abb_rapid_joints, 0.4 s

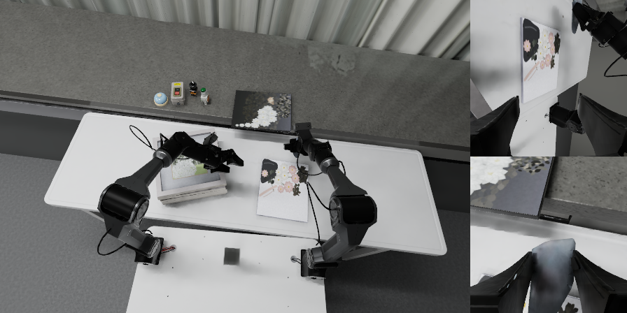R joints 10 99 -63 -2 16 -1, 442 -233 114, 65 8 -76, 15 -99 2, 39. L joints -17 93 -62 -61 61 7, 276 19 191, 3 -79 -62, 2 -62 79, 69. Camera -110 6 1001, 46 1 -89, 7 -100 2
T_ROB_R: MoveAbsJ [9.6,99.2,-63.4,-2.4,16.4,-0.7], vmax, fine, tool0;
T_ROB_R: g_MoveTo 39.3;
T_ROB_L: MoveAbsJ [-17.0,93.4,-62.4,-61.1,61.4,7.4], vmax, fine, tool0;
T_ROB_L: g_MoveTo 69.4;

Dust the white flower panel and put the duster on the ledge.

T_ROB_R: MoveAbsJ [14.6,98.5,-51.0,-2.6,5.4,0.3], vmax, fine, tool0;
T_ROB_R: g_MoveTo 0.0;
T_ROB_L: g_MoveTo 70.0;
